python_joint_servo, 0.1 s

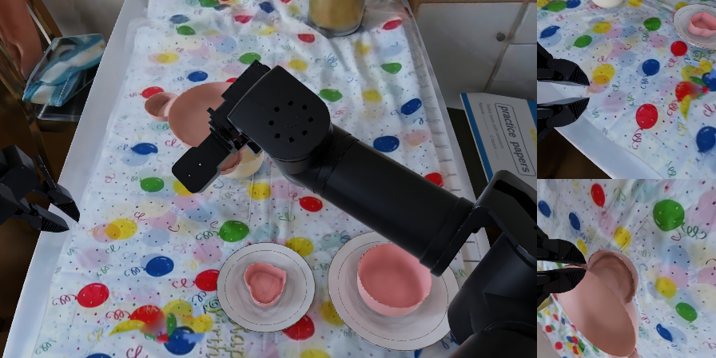R joints -63 -46 66 -104 47 9 76, 583 -183 120, 56 -3 -83, 59 72 37, 4. L joints -41 42 -40 -101 -24 -17 -84, 458 114 70, 11 -38 -92, -55 75 -38, 16. Camera 16 -203 699, 64 0 -77, 0 -100 0
right.servo_j([-1.099, -0.811, 1.154, -1.815, 0.826, 0.156, 1.329])
right.gripper.move(0.004)
left.servo_j([-0.724, 0.727, -0.695, -1.758, -0.425, -0.293, -1.463])
left.gripper.move(0.016)

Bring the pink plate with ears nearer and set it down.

right.servo_j([-1.089, -0.809, 1.158, -1.857, 0.835, 0.171, 1.341])
right.gripper.move(0.000)
left.gripper.move(0.017)
